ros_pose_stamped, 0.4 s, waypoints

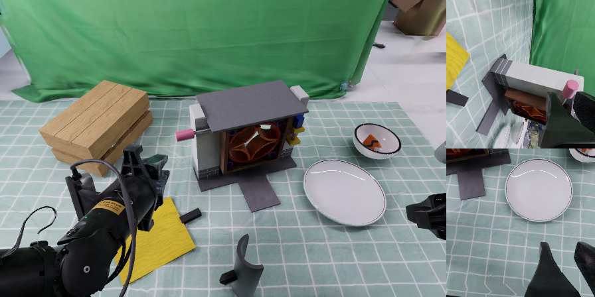R 210 -272 186, 53 7 -85, 12 -99 0, 31. L 303 130 157, 91 -24 -34, 36 3 93, 23. Camera 12 29 517, 69 -2 -73, 1 -100 3
right_pose: {position: {x: 0.2102, y: -0.2719, z: 0.1855}, orientation: {x: -0.959, y: -0.058, z: -0.276, w: 0.019}}
right_gripper: {position: 0.0315}
left_pose: {position: {x: 0.3026, y: 0.1299, z: 0.1570}, orientation: {x: 0.617, y: 0.538, z: 0.321, w: 0.476}}
left_gripper: {position: 0.0229}

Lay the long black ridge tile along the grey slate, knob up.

right_pose: {position: {x: 0.2096, y: -0.2716, z: 0.1853}, orientation: {x: -0.961, y: -0.057, z: -0.272, w: 0.015}}
right_gripper: {position: 0.0321}
left_pose: {position: {x: 0.2326, y: 0.1294, z: 0.0970}, orientation: {x: 0.616, y: 0.675, z: 0.060, w: 0.401}}
left_gripper: {position: 0.0267}
